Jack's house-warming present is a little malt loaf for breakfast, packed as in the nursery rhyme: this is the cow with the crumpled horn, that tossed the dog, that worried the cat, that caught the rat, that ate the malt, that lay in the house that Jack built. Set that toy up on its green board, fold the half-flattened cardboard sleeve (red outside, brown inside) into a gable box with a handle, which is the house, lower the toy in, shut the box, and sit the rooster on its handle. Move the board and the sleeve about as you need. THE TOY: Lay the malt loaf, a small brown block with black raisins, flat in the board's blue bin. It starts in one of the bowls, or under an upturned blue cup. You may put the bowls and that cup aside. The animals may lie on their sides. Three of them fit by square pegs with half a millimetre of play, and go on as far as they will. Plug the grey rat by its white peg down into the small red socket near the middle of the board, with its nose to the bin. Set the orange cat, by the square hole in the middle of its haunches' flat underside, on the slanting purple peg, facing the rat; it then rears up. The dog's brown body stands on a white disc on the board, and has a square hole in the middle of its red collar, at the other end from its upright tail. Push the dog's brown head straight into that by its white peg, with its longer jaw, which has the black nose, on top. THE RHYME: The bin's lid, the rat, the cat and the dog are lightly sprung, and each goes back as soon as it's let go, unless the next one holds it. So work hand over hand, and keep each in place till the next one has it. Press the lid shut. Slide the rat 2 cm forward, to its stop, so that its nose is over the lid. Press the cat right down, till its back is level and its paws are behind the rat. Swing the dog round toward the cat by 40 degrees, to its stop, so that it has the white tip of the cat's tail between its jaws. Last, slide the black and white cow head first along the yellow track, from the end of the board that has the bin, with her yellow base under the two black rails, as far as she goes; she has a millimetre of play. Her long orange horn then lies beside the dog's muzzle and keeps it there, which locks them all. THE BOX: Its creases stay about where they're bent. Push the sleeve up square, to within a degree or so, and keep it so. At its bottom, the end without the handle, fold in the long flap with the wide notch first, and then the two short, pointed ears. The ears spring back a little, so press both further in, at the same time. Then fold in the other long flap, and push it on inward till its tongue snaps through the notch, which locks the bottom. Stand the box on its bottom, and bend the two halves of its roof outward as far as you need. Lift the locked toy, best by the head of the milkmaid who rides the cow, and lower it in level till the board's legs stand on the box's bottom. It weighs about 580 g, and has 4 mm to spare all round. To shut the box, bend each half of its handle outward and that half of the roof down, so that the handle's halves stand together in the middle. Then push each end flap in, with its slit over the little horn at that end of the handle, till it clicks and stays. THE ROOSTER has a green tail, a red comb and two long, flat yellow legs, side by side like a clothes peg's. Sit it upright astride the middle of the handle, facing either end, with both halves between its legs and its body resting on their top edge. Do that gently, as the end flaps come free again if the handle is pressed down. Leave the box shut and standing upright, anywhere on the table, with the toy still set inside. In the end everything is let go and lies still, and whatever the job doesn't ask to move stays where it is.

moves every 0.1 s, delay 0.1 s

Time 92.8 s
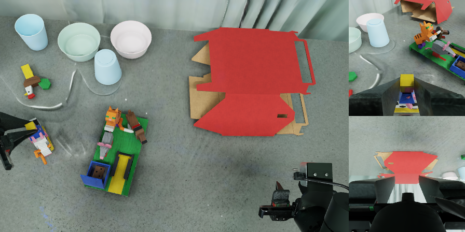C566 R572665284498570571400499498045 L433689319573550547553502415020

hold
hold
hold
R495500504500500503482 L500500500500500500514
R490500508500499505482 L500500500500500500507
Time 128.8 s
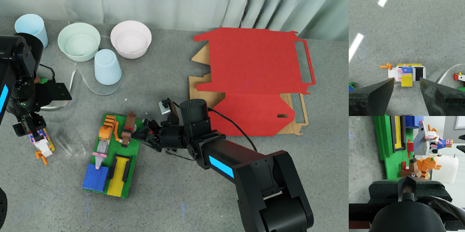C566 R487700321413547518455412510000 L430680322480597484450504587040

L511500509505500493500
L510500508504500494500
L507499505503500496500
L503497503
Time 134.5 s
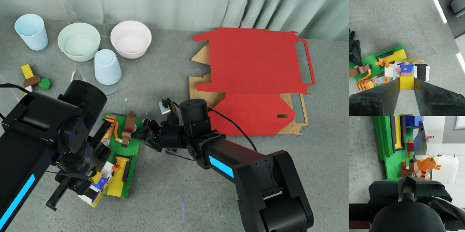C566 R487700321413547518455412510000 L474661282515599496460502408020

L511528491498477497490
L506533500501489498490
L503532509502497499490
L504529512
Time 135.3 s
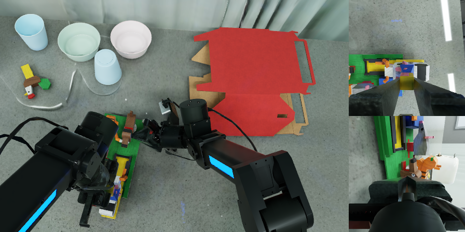C566 R487700321413547518455412510000 L478682282518598497480501402020

L501500503
hold
hold
hold
L499502502502499500490
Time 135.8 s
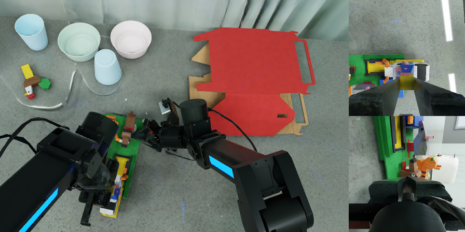C566 R487700321413547518455412510000 L478682283518598498480501402020

L498503502502498500490
L498502504
L499500508
L500500509
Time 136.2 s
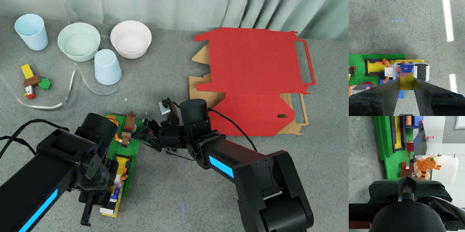C566 R487700321413547518455412510000 L478683283519598499481502402020

L500501508
L500500506
L500500505
L500500506
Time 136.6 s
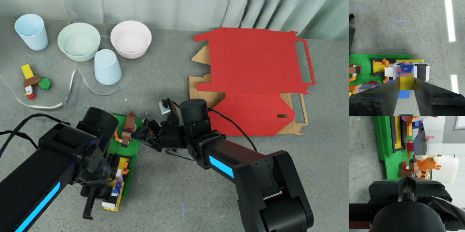C566 R487700321413547518455411510000 L478683286519598499481503402020

L500501507
L500500509
L501500510
L501500512
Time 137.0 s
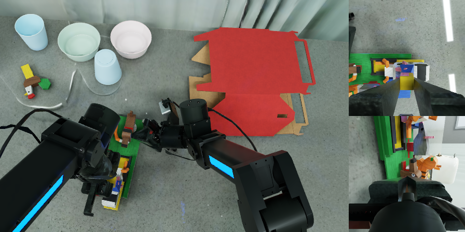C566 R487700321413546518455411510000 L478683287518598497481500402020

L502500513
L502500515503500499490
L503500516504500499490
L502500512
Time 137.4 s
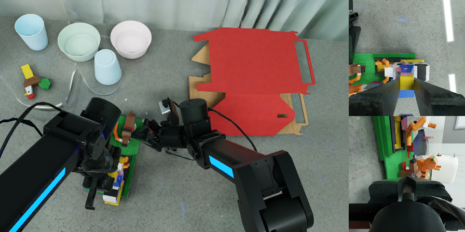C566 R487700321413546518455411510000 L479683292519598499482503402020

L502500507
L501500507
L501500507
L502500508
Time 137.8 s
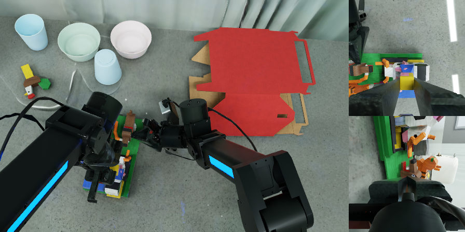C566 R487700321413546518455411510000 L479683295519598500482504402020

L501500506
L501500506
L501500507
L502500508
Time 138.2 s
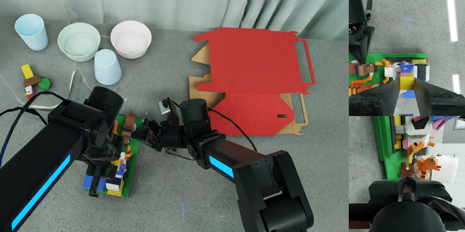C566 R487700321413546518455411510000 L480683297519598500482503402020

L502500506
L501499506
L501500506
L502500508
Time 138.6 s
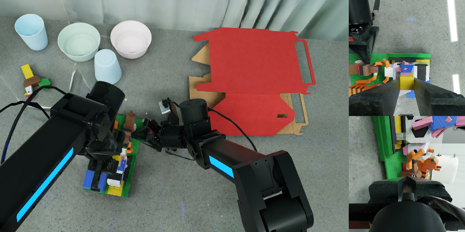C566 R487700321413546518455411510000 L480683300519598499482503402020

L502500507
L501500503
hold
hold
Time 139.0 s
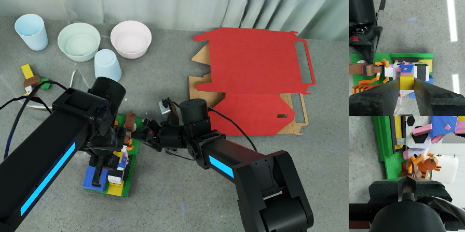C566 R487700321413547518455411510000 L481683301518598499482502402020

hold
R514494497
R527487494
R525486495
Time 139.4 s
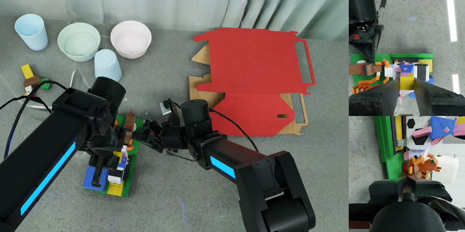C566 R490699319413547517455412511000 L480683301518598499482502402020

R527486506502502501514
R529487511502503502511
R523489509502502502508
R523488513502503502513
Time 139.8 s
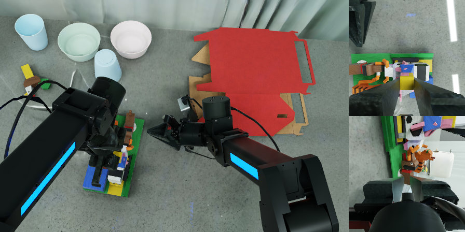C566 R501694323413545522457410511011 L480683301518598499482502402020

R525486517502504502513
R520487515502504502507
R523487516503504503500
R528487518503505503500
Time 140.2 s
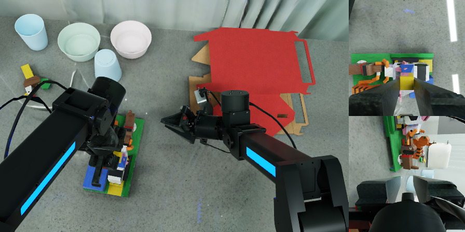C566 R509690328413542527459409512023 L480683301518598499482502402020

R532485521504506503500
R525489516503504502500
R526490515503504503500
R528490514503504503500
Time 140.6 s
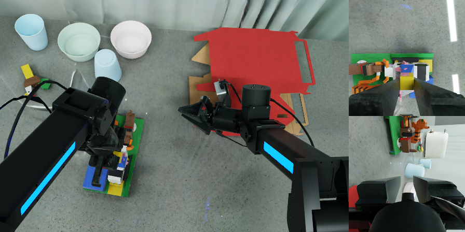C566 R519686335414539534463408512023 L480683301518598499482502402020

R534490516503505503500
R527492514502504502500
R527493512502504502500
R530494511503505502500
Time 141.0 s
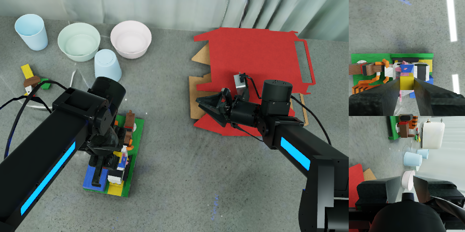C566 R530684340415535540466407512023 L480683301518598499482502402020

R535492512503505503500
R529493511503504502500
R530493510503504502500
R532494509503504502500
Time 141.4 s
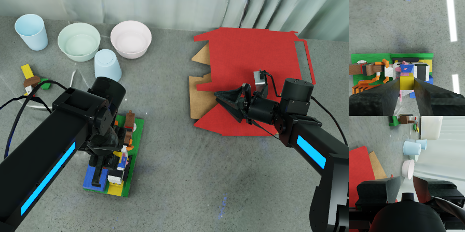C566 R542682344417532547470405511023 L480683301518598499482502402020

R536493509504505502500
R528495507503504502500
R530495506503504501500
R534495506504504502500
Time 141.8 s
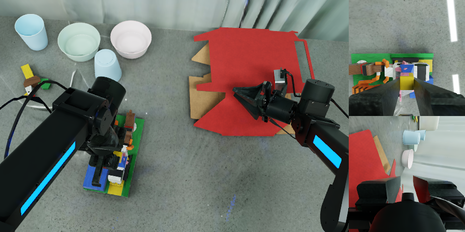C566 R553680347420529552472404510023 L481683301519598499482503402020

R538494505504505502500
R529496504504504501500
R530496503504504501500
R533495503504504501500
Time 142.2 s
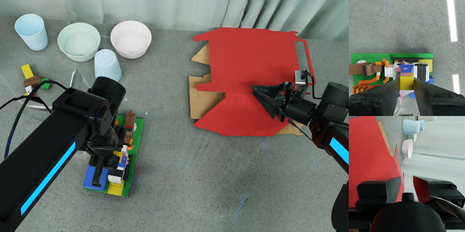C566 R565679348423525558474404508023 L481683301519598499482503402020

R539495502504504501500
R531496501503504501500
R531499499503504501500
R533499498504504501500
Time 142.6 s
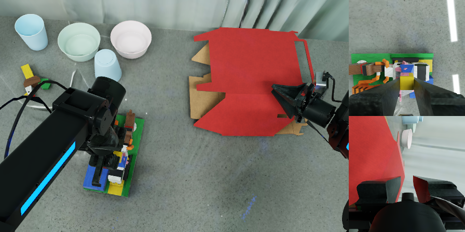C566 R578678349426522564476403506023 L481683301519598499482503402020

R538499498504504501500
R531498499504503500500
R531500497504504500500
R533502495504504500500
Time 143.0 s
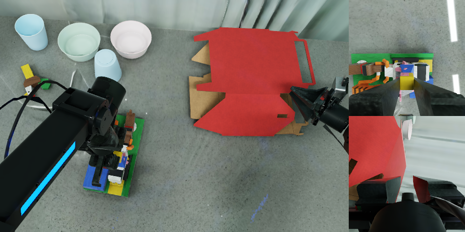C566 R589678348429519568477403504023 L481683301519598499482503402020

R537502494504504500500
R529501495503503500500
R526511496504503499500
R522520496504502499500
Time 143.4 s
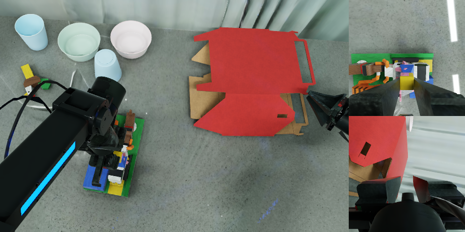C566 R601680346433517572478402502023 L481683301519598499482503402020

R518522497503502500500
R507518502
R499513507
R497512507
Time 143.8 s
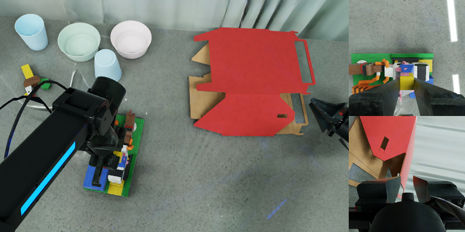C566 R605688346434515574479402501023 L481683301519598499482503402020

R497508506
R498504507
R498502508
R497503508
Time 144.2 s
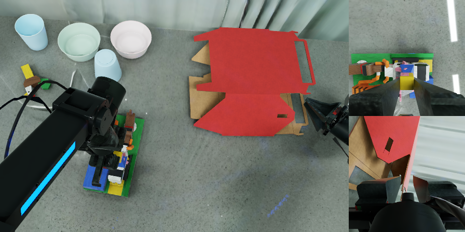C566 R603691348434514574479402500023 L481683301519598499482503402020

R496503507
R498503507
R498503507
R498503507
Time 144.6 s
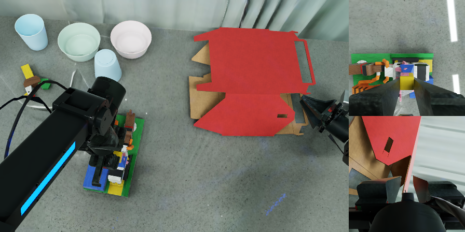C566 R601692350434515573479402500023 L481683301519598499482503402020

R499502505
R501500503
R503500501
R503500501
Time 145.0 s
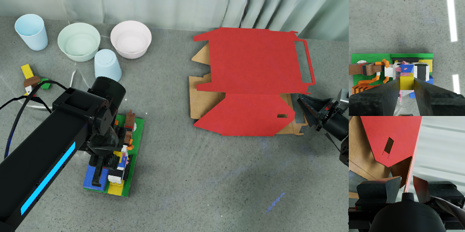C566 R600693351434515573479402500023 L481683301519598499482503402020

R503500501
R503500501
R503500501
hold
hold
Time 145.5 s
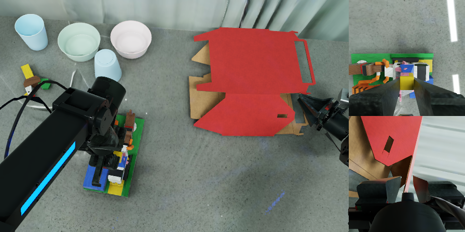C566 R600693352434515574478402500023 L481683301519598499482503402020

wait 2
R497499503 L500491501
R494499507 L500482501
R492499510 L489477498500504500490
R488500511 L477476492499509500490
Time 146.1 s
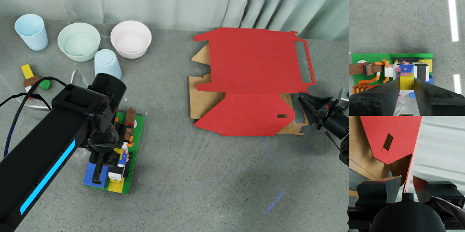C566 R600693353435515574478402500023 L481681303519598500481504402020

R489500511 L465481487498513501490
R491500510 L461487486498515501490
R493500507 L468493487498514500490
R495500505 L469493487498514500490
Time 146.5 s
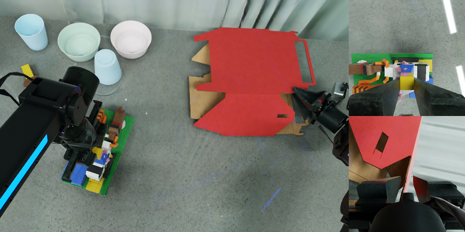C566 R596693357435515574478402500023 L466677301517598497466503406020

R496500504 L467492487499515499490
R497500503 L471491488499514499490
R498500501 L469492488499514499490
L468493487499516499490
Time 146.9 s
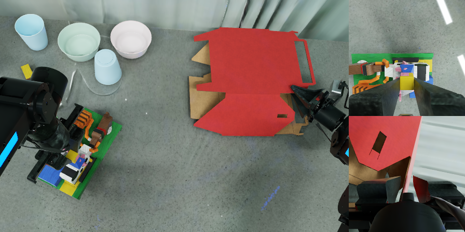C566 R595693358435515574478402500023 L454676299516599494451503413020

L471493487498514499490
R499498500500499500488 L470493488498514499490
R499496500500499500488 L468493488498516499490
R499496500500499500493 L472493489498514499490
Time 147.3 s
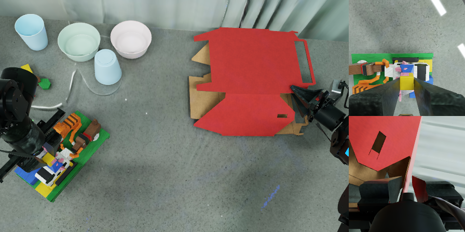C566 R595693358435515574478402500013 L442676298515598491436503423020

R499495500500499500488 L470493489498514499490
R499493500501499499488 L468493489499516499490
R499493500 L472494489498514498490
R499497499 L471495489498514499490
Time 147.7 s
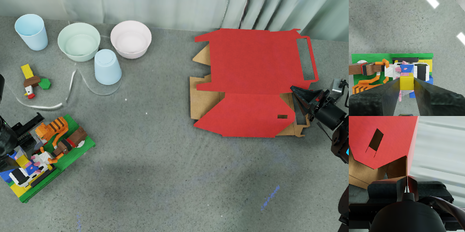C566 R595692358434515574478402500003 L428675296513599490425503434020

R499497499 L469496489497516499490
R499497499 L473496489497514498490
R499497499 L470497489497514499490
R499498500 L469497489497516499490
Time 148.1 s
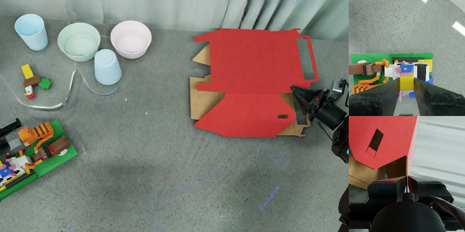C566 R595691358434515574477403500003 L418676296511599488416502446020

L473497490498514498490
L471497490497514499490
L469497490497515498490
L474497491497514498490
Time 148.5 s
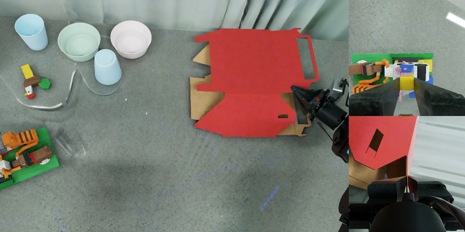C566 R595691358434515574477403500003 L405676295508599486408502462020

L474498490497514498490
L478498490497513498490
L480499491498512497490
L487498492497509498490
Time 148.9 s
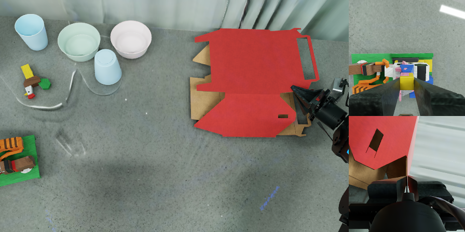C566 R595691358434515574477403500003 L393678294505599485402502478020

L496503493497505498490
L503506493498502498490
L505508494498501497490
L505504495498500497490
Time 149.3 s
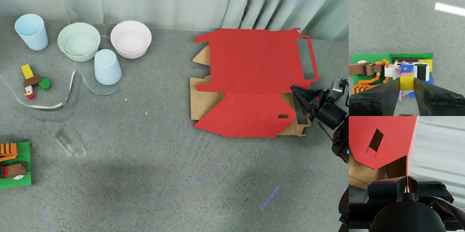C566 R595691358434515574477403500003 L390681293504599483401501483020

L506502496499500497490
L507503495498500497490
L507502494498500497490
L507503495498499498490
